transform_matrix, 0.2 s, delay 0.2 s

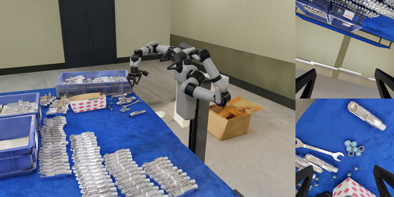R 356 -124 203, 3 5 -100, 62 78 5, 90. L 277 255 431, 93 2 -36, -14 93 -32, 89. Camera 908 1703 787, -32 -88 -34, -94 34 0
right matrix: -0.783 0.621 0.026 0.356 0.622 0.782 0.048 -0.124 0.009 0.054 -0.999 0.203; gripper: 0.090
left matrix: -0.329 -0.145 0.933 0.277 -0.354 0.935 0.020 0.255 -0.875 -0.324 -0.359 0.431; gripper: 0.089

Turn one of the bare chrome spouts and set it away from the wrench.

right matrix: -0.777 0.629 0.002 0.344 0.629 0.777 0.002 -0.128 0.000 0.003 -1.000 0.190; gripper: 0.089
